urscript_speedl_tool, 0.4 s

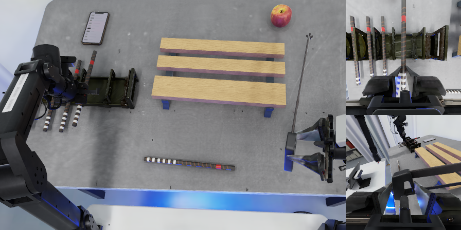R 228 698 220, -88 45 17, 31 24 92, 56. L -347 761 413, 4 96 26, 99 -2 -10, 12. Camera 863, -8 91 41, 100 9 0

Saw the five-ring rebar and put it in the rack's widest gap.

speedl(in_tool([0.001, -0.001, 0.000, 0.00, 0.00, 0.00]), a=5) # right
rq_move(211) # right
speedl(in_tool([-0.002, -0.001, 0.001, 0.00, 0.01, 0.01]), a=5) # left
rq_move(255) # left
